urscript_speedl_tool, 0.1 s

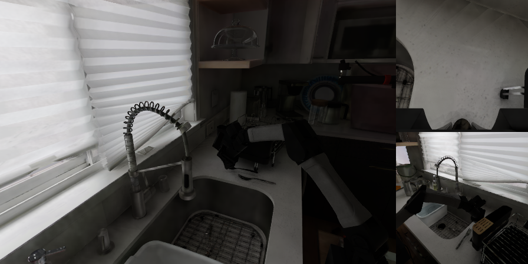R 140 532 896, -47 76 44, 36 -29 89, 25. Camera 565, -1 36 93, 100 2 0

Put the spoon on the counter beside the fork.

speedl(in_tool([0.000, 0.000, 0.000, 0.00, 0.00, 0.00]), a=5)
rq_move(255)
